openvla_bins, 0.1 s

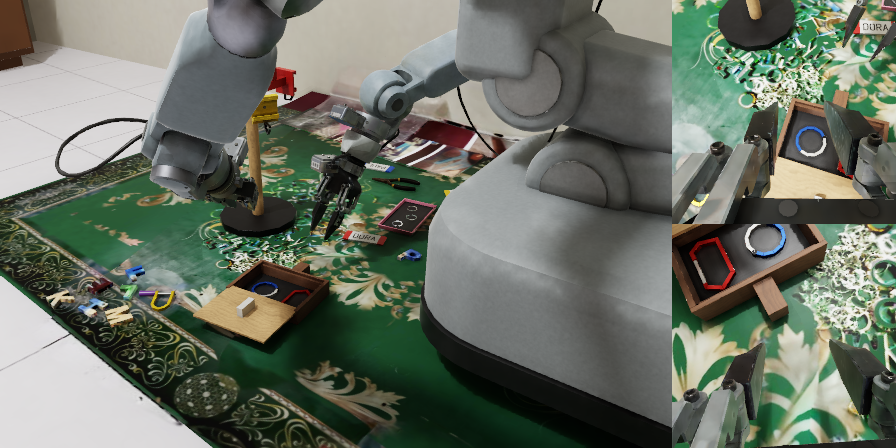R -31 13 1281, -42 90 9, -58 -34 74, 48. L -159 -31 1111, 13 25 96, 98 14 -16, 33. Camera 696, -1 -88 -48

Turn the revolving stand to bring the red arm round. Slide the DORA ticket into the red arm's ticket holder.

130 127 128 128 130 127 120 130 124 129 129 128 128 80
